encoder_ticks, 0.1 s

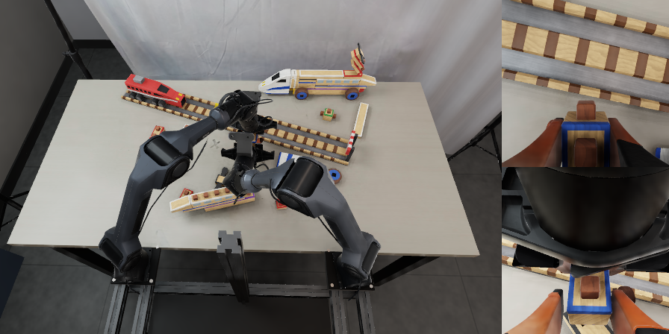R joints 53 124 -66 91 -55 -47, 377 -19 83, 90 -14 -42, -11 -99 9, 37. L joints -42 130 -110 7 56 -36, 425 -26 85, 33 -13 -93, -13 -99 9, 31. Camera -192 -49 903, 50 3 -86, 3 -100 -2
2647,3454,1303,3079,1417,1511,37,1569,3529,795,2123,2682,1639,31

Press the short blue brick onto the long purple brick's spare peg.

2649,3453,1302,3081,1416,1509,51,1569,3529,793,2126,2687,1640,18
